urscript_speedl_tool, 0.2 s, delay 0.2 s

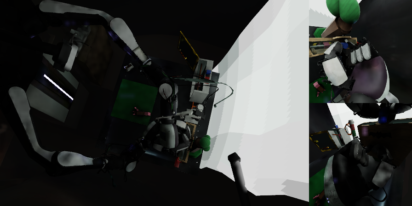R 90 1045 112, 95 9 -29, -29 -1 -96, 17, tips 20 93 72, 20 50 76, 16 74 8, 35 72 0, 52 73 -14. L 121 958 103, 40 91 -10, -26 0 -97, 18, tips 33 -91 67, 30 -45 68, 21 -72 11, 36 -69 -3, 50 -67 -14. Camera 1162, 0 97 26, 100 0 0

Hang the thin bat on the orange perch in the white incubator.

speedl(in_tool([-0.001, 0.000, -0.010, 0.02, 0.01, -0.01]), a=5) # right
rq_move(255) # right
set_thumb([0.000, 0.000, 0.000]) # right
set_index([0.000, 0.000, 0.000]) # right
set_middle([0.000, 0.000, 0.000]) # right
set_ring([0.000, 0.000, 0.000]) # right
set_little([0.000, 0.000, 0.000]) # right
speedl(in_tool([-0.002, 0.001, 0.000, -0.01, -0.01, 0.02]), a=5) # left
rq_move(255) # left
set_thumb([0.000, 0.000, 0.000]) # left
set_index([0.000, 0.000, 0.000]) # left
set_middle([0.000, 0.000, 0.000]) # left
set_ring([0.000, 0.000, 0.000]) # left
set_little([0.000, 0.000, 0.000]) # left
